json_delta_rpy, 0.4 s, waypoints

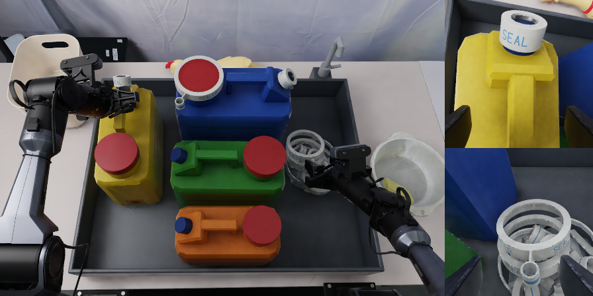R 319 -235 150, 72 30 -63, 23 -96 -19, 62. L 422 246 259, 45 -16 -88, 4 -98 20, 75. Camera 2 23 920, 42 -2 -91, -2 -100 1

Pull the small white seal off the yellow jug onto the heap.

{"right": {"position": {"x": 39.8, "y": 3.6, "z": 52.6}, "rotation": {"roll": 0.6, "pitch": -8.2, "yaw": -6.2}}, "left": {"position": {"x": -1.7, "y": 1.7, "z": 11.0}, "rotation": {"roll": -0.1, "pitch": -1.1, "yaw": -1.1}, "grip": 0.77}}
